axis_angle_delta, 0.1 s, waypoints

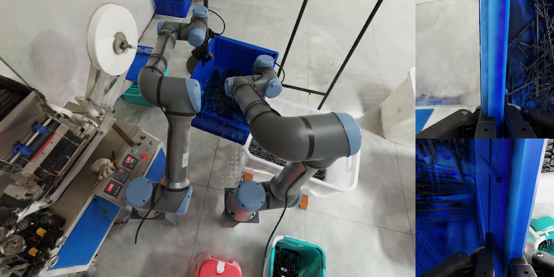R 446 -290 825, -23 -5 -97, -34 -93 13, 11. L 782 -3 842, -4 -4 -100, -34 -94 5, 5. Camera -197 -46 1778, 46 0 -89, 3 -100 2

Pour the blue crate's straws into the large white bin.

right position: 0.3 -4.8 3.4; rotation: -0.74 -0.50 -0.44 0.6; gripper: 0.0
left position: 0.7 -5.1 3.7; rotation: 0.32 0.85 0.41 1.2; gripper: 0.0
